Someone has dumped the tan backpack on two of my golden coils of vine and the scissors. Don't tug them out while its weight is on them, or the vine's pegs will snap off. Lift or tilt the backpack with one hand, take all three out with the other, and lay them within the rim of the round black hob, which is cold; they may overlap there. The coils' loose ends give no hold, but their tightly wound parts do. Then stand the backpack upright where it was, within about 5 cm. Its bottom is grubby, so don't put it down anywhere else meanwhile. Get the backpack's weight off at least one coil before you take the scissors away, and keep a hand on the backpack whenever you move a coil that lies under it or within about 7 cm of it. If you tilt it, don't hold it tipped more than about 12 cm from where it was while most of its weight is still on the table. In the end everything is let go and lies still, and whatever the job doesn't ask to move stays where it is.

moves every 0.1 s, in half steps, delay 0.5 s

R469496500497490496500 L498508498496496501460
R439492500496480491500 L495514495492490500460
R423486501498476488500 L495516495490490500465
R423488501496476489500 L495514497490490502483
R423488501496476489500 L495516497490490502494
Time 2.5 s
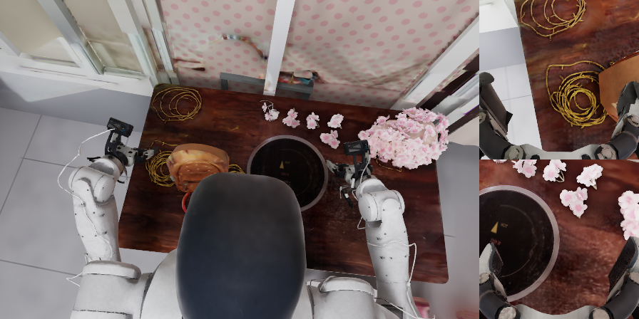C571 R591766348483560578598501521121e605739220 L421764358528560575594500465120e414750238

R425484503496474489500 L497516495490490500500
R423486503496474491500 L495516495490488500500e490496500
R425484505498476490500 L495514497490488500500e486496501
R423486503498476488500 L495516495490490502500
R423484501498476488500 L495516495490490502500
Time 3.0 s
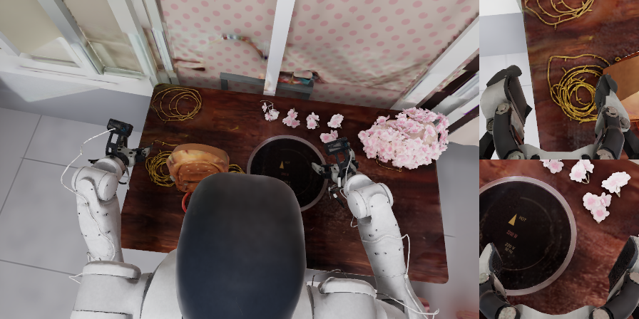C571 R576765348475566571593495537121e607738225 L419768356521566572596498473075e415751239

R421484502496474491500 L495518495490490500500
R423484503496474491500 L495518495490490500500e485494505
R424484505496476491500 L493518495490490500500e478492504
R424486505498476490500 L493518493490490502500
R423486503498476490500e487486570 L495520493488490502500
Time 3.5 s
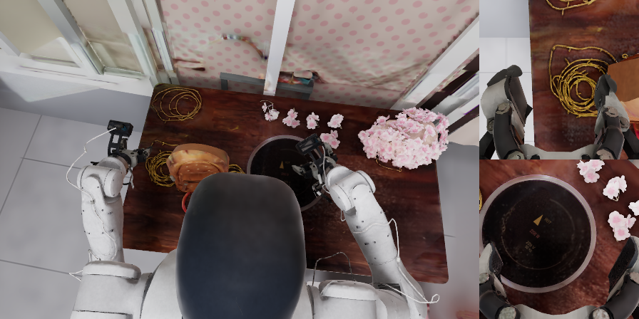C571 R557763347468572562582488556121e607738237 L418772355514573567599497483074e414750239

R425486503496476489500e490478573 L495518495490490500500
R427486504496476489500 L495516497490490500500e480492510
R427484504496476491500 L495516495490490500500e471490510
R427486502496476491500e476472572 L493518495488490502500
R425484503496474489500e478462576 L493520495488488502500
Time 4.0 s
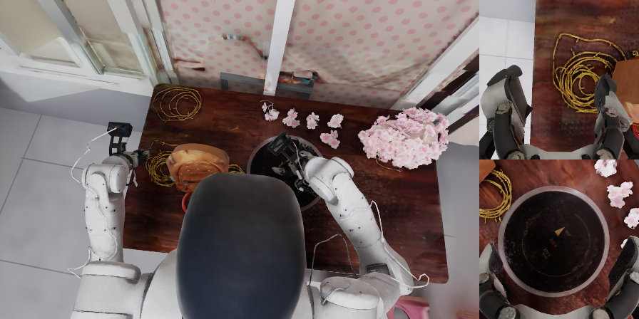C571 R538760347462577551567485573121e602739252 L416777353507579561600496494074e412750241

R436486505498476488500 L495516497490490502500
R434484505494478489500 L497516495490490500500e476490511
R431486502487478488500e454454577 L495518495490488500500e468486513
R436484505488480490500e465444570 L491516496490490502500
R443484509489482486500 L493518495488490502500
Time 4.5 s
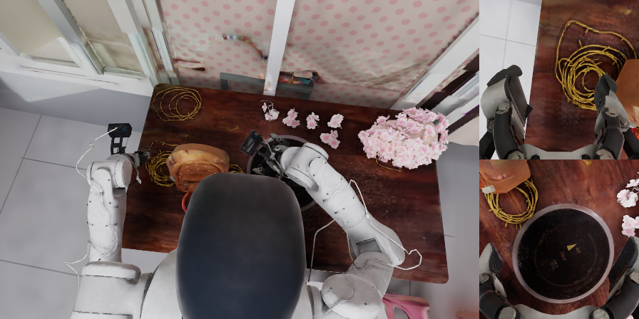C571 R519758347460583539548483586121e596735269 L414781351501584554600497504074e409749243

R436486505487478484500 L491520494488488502500
R444486503489482488500 L493516497490490500500e472484514
R449484508489482488500e451422553 L495516495490490500500e465480517
R438484506485478485500e433410554 L487518495489488504500
R453484509489484488500 L493516495490492502500
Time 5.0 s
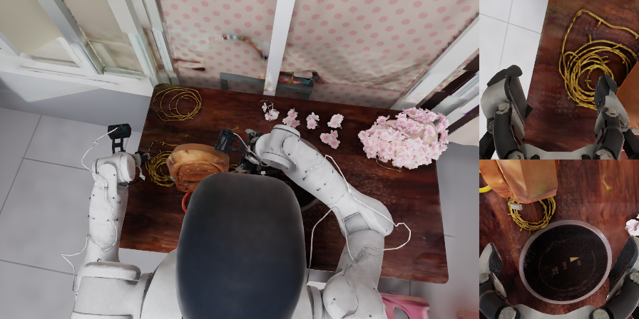C571 R503755347462590523529488595121e586724286 L413785350495589546599498514074e405747247

R455484509489484488500 L498506500
R452488506487482488500e425430525 Le466480505
R451486508489484488500 Le458474504
R477492509496492493500 L492500500
R481494506497494495500
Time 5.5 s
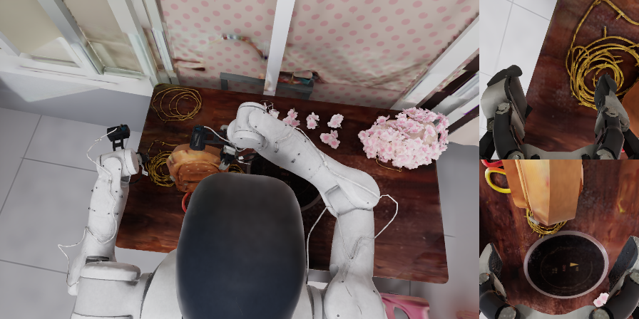C571 R488753346470595505510499599121e572707300 L411790348490593536597501524074e401744251

R476494503493492493500e453458501 Le468478504
R474492503495492493500e447454500 Le458470506
R483492507499494494500 L494500501
R487496507497494496500
R486496503497496496500 Le469474506
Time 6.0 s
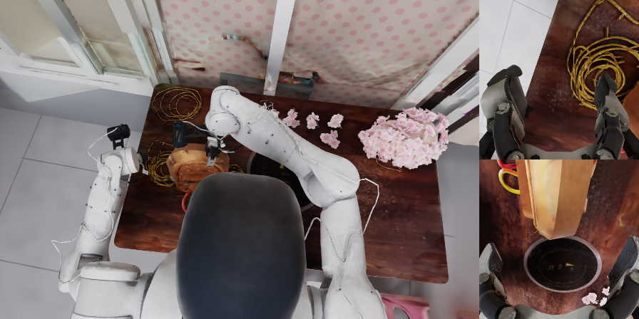C571 R478750347477597493498507600121e556695304 L411790348490593535597501525074e397742252

R488496502497496496500e468472494 Le461468508
R488496502497496496500 L494498499
R493496505499496494500
R492498502
R496498503 Le476478505
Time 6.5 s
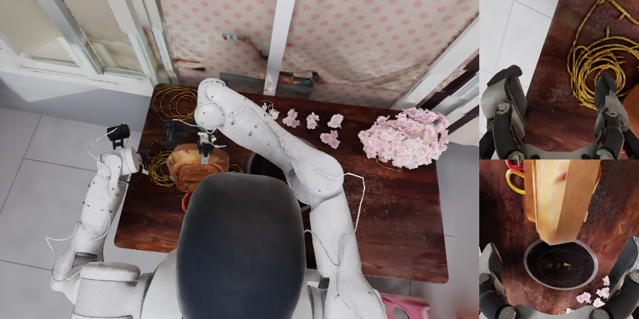C571 R473749347482597487492512599121e546688304 L411790348490593535597501525074e393739253

Le478480504
hold
hold
hold
R498530498499504496500
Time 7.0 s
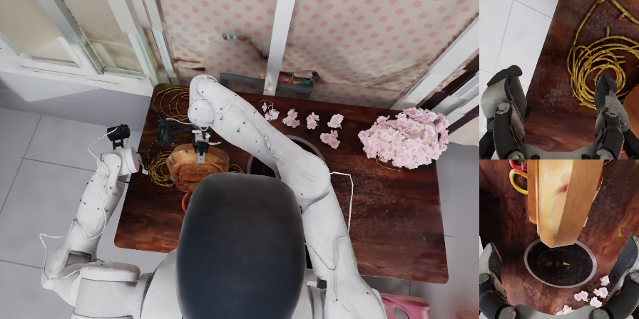C571 R470749347485597484489515598121e539684303 L411790348490593535597501525074e389736253

R495560497497508495500
R495562493497506495500
R494562491
R490568490e485518495
R494552489e487508495
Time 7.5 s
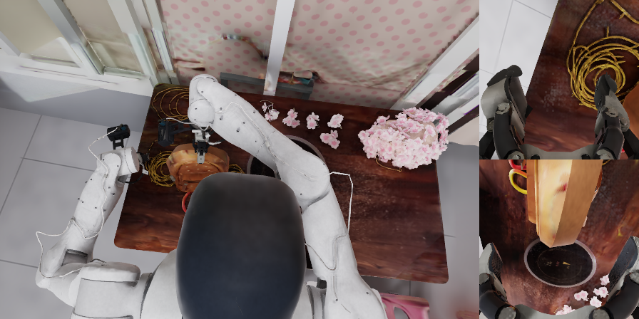C571 R470750348485598484490514598121e538685302 L411790348490593535597501525074e387734254

R501544494
R497544495
R496534493
R497522495
R498520498
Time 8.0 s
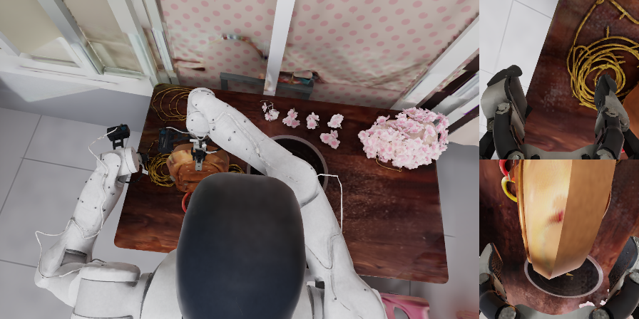C571 R468764346487598483493516598121e534690301 L411790348490593535597501525074e387733254

R497516496498500500460
R499508496498500500460
R500502498500500500460
R500502498500500500460
R500502498500500500460
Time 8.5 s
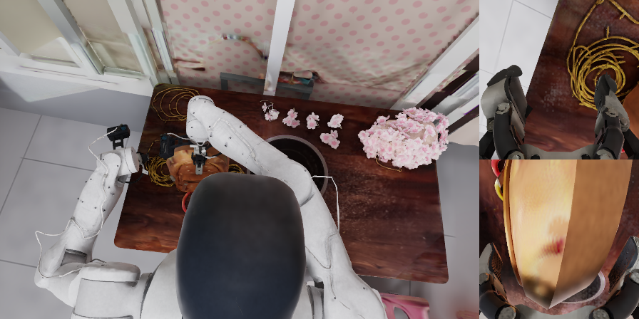C571 R468772345487598484493516599121e532693300 L411790348490593535597501525074e387733254

R500502498500500500460
R500502498500500500460
R500502500500500498460
R500492500
R500482498
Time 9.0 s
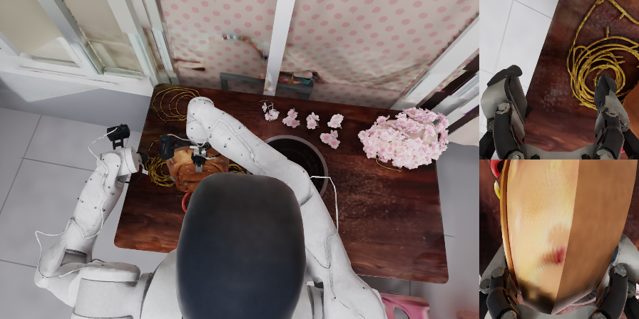C571 R468772345487598483493516598091e532693300 L411790348490593535597501525074e387733254

R500462498
R498444502
R497458505501500504460
R497482505500500502460
R496494503500500502460e498488498
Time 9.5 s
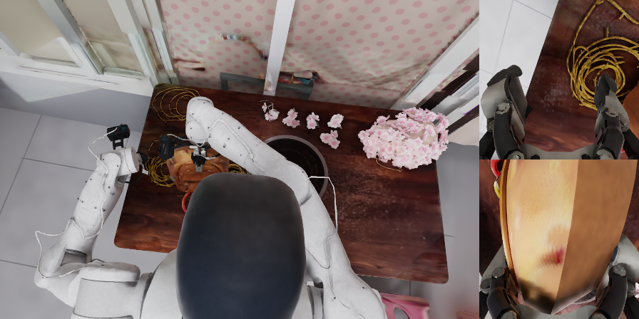C571 R468772344488598483493516598090e531693300 L411790348490593535597501525074e387733254

R496494501500500502460e498488500
R501492504502500500460
R499494504
R496496503
hold
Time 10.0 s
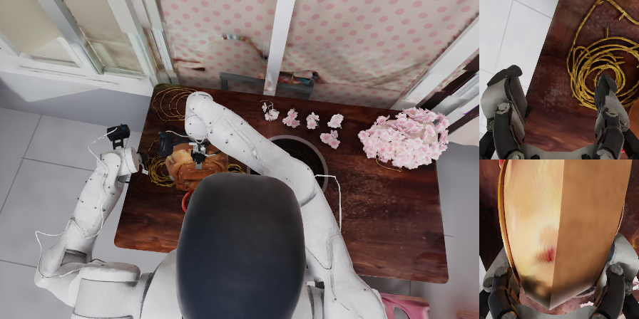C571 R468766344488598482493517598084e533690301 L411790348490593535597501525074e387733254

hold
hold
hold
hold
R526488489
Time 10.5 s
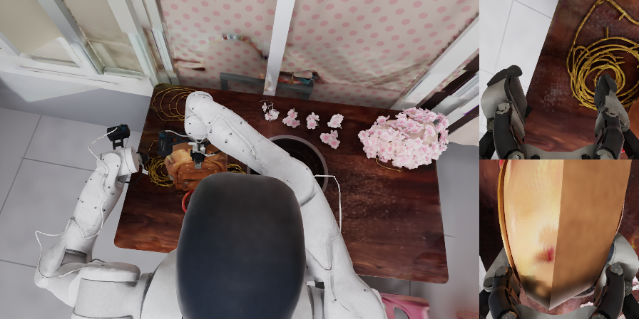C571 R468765345488598483493516598084e533689301 L411790348490593535597501525074e387733254

R551476478
R569470476500502500490
R540480484 Le485484505
R539490482500504500490e551466502 Le483482506
R552498473500508500490e566462501
R575500475502510498490
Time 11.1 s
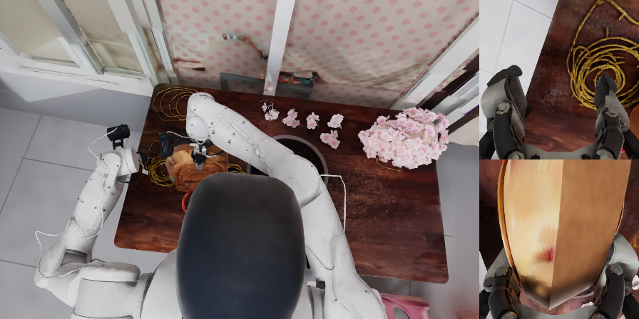C571 R473763342488598483494517598084e540686302 L411790348490593535597501525074e387733254

R550500484502506498490
R545500481500504500490
R556500474500508500490 Le485482505
R574502473500510500490 Le485482505
R547500482500506500490
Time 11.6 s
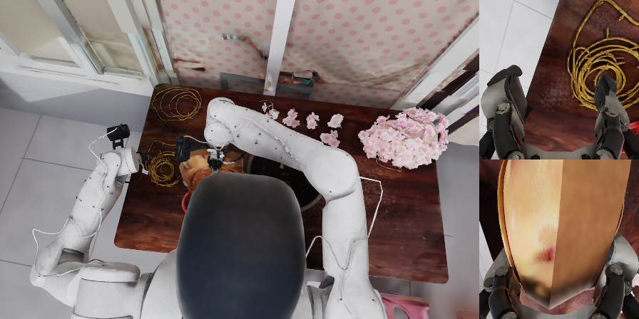C571 R484761337486598483498517599083e556678304 L411790348490593535597502525074e385731255

R545502483500506500490 L507506496
R556502476502508500490 L513512495
R572502471500510498490 L517516493
R545500481500506500490 L511512494
R544500483500506500490 L511512494
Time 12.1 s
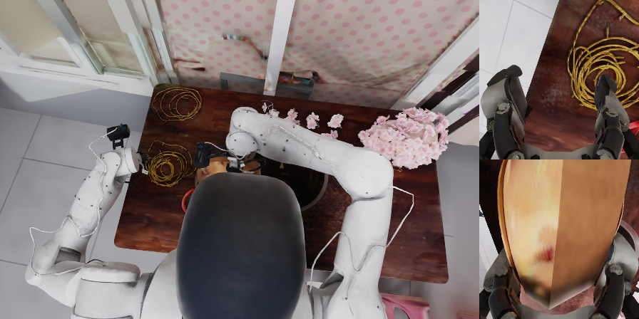C571 R498761331486598484504517598083e573675302 L411790348490593535597502525074e384730255

R556500476500508500490 L513514493
R572502471502512500490 L516518491
R545502481502508500490 L511512494
R545502481500506500490 L511512494
R556500476500508500490 L513514493
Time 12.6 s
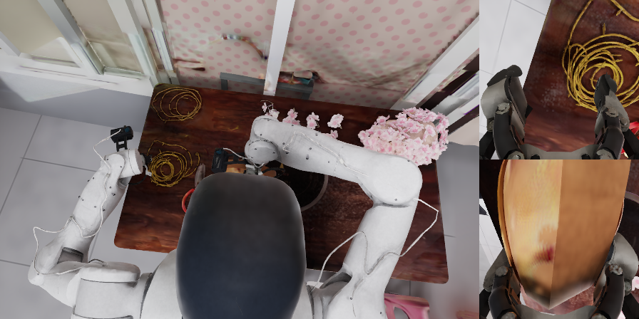C571 R510761326485598485510517598083e585673297 L413792347490593535597501525074e385731255

R572502471500510500490 L516518491
R545502481500506500490 L511512494
R545502481500508500490 L511512494
R556500476500508500490 L511514494
R570502472500510500490 L515518491
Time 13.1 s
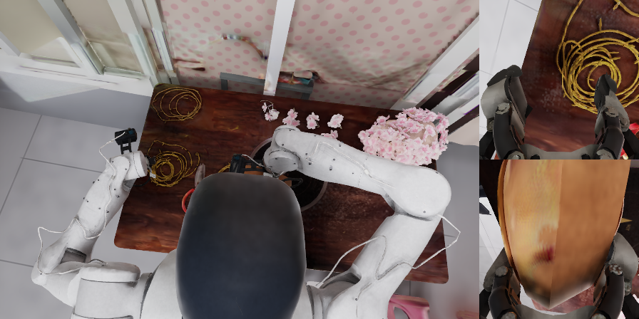C571 R525762320484598486518517597083e599672289 L417795346490593535597501525074e386733255

R543502481500506500490 L509512492
R545502479500506500490 L509512492
R556500474502508500490 L511514492
R569502470500512498490 L515518491
R543502479500506500490 L509514494
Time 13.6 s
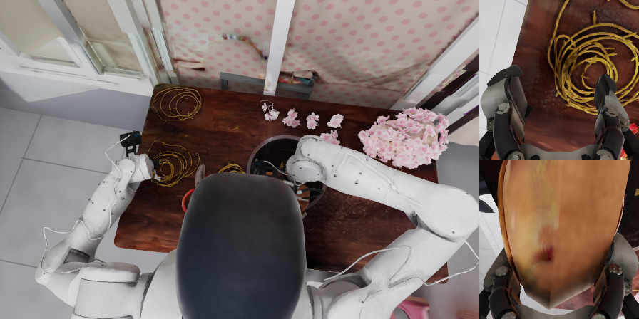C571 R538762314483598487524517596083e610673279 L419797345490593535597501525074e388734254

R543502481500506500490 L503508495
R556500474500508500490 L499504496e507508495
R569502470500512500490 L499504496e509508492
R543502481500508502490 L501504496
R543502481500506500490
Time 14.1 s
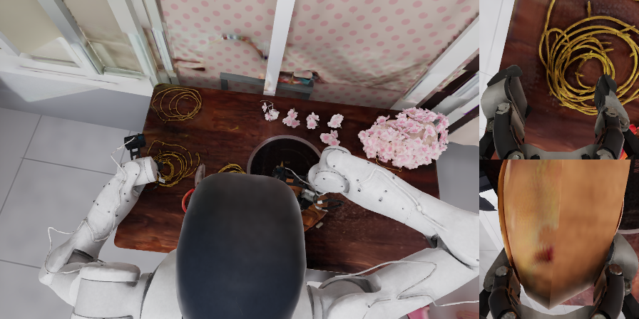C571 R551763308482598489531517594083e620676265 L422800344490593535597501525074e389735254

R556502474502508500490
R567504470500512500490
R541502482500508500490
R544500483500506500490
R556500474500508500490
